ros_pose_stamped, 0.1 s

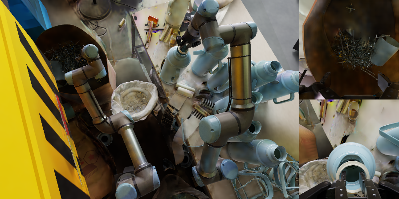R 727 -150 968, 7 0 -100, -25 -97 -2, 27. L 936 462 693, 47 32 -82, -57 82 0, 87. Camera 267 214 1782, 23 -13 -96, -19 -98 9
right_pose: {position: {x: 0.7266, y: -0.1502, z: 0.9676}, orientation: {x: -0.991, y: 0.126, z: -0.034, w: 0.006}}
right_gripper: {position: 0.0273}
left_pose: {position: {x: 0.9358, y: 0.4623, z: 0.6930}, orientation: {x: -0.283, y: 0.911, z: 0.089, w: 0.285}}
left_gripper: {position: 0.0872}

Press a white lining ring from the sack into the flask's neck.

right_pose: {position: {x: 0.7267, y: -0.1502, z: 0.9663}, orientation: {x: -0.992, y: 0.126, z: -0.033, w: 0.006}}
right_gripper: {position: 0.0433}
left_pose: {position: {x: 0.9357, y: 0.4623, z: 0.6931}, orientation: {x: -0.283, y: 0.911, z: 0.090, w: 0.285}}
